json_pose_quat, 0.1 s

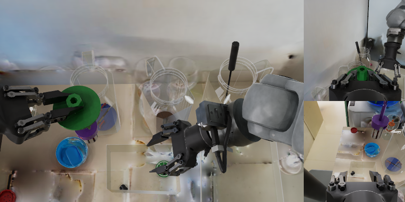R 311 -40 214, -5 62 -79, 100 9 0, 57. L 363 91 392, 37 -83 -43, -91 -41 1, 24. Camera 115 -36 962, 40 -1 -92, -2 -100 0
{"right": {"position": [0.311, -0.040, 0.214], "rotation": [0.240, -0.639, -0.696, -0.222], "gripper": 0.057}, "left": {"position": [0.363, 0.091, 0.392], "rotation": [0.293, 0.709, -0.459, 0.448], "gripper": 0.024}}

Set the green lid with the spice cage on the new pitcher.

{"right": {"gripper": 0.058}, "left": {"position": [0.400, 0.087, 0.432], "rotation": [0.288, 0.712, -0.454, 0.452], "gripper": 0.011}}
